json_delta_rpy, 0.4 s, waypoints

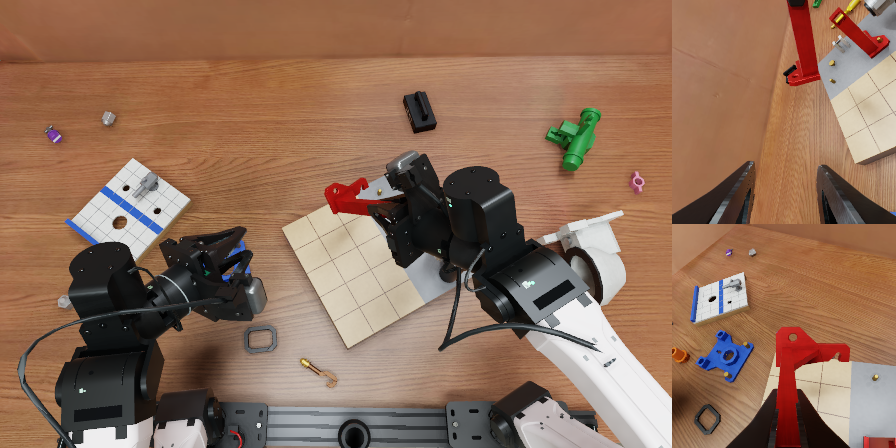R 283 -25 269, 53 64 -55, 64 -73 -23, 10. L 225 159 286, 69 -60 -40, -59 -15 -79, 36. Camera 25 33 888, 36 0 -93, 0 -100 0

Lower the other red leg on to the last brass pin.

{"right": {"position": {"x": 77.0, "y": -28.9, "z": -31.7}, "rotation": {"roll": -20.9, "pitch": 9.8, "yaw": 7.9}, "grip": 0.00}, "left": {"position": {"x": 38.4, "y": 87.1, "z": -18.1}, "rotation": {"roll": 10.8, "pitch": 2.1, "yaw": 18.6}, "grip": 0.40}}
